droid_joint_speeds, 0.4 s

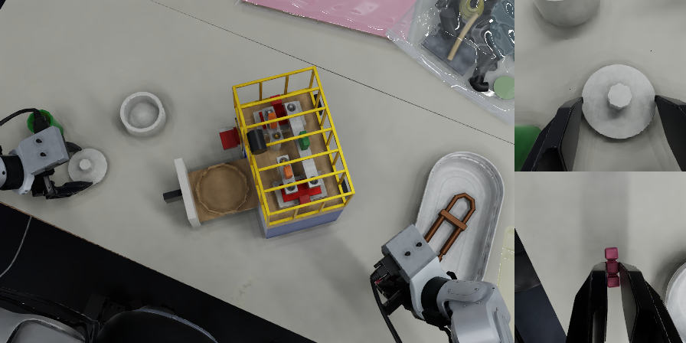R joints -65 -92 71 -11 63 36 53, 231 -190 67, 5 49 -87, 84 -49 -23, 9. L joints 0 83 -22 16 -51 -11 -42, 235 290 21, 48 -52 -71, -74 -68 0, 55. Camera 101 -53 940, 24 9 -97, 37 -93 0

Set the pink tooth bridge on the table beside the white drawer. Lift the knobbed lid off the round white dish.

[0.01, 0.07, -0.04, -0.48, 0.22, 0.11, -0.44, 1.00, 0.12, 0.08, 0.05, -0.02, -0.08, -0.07, -0.02, 0.32]
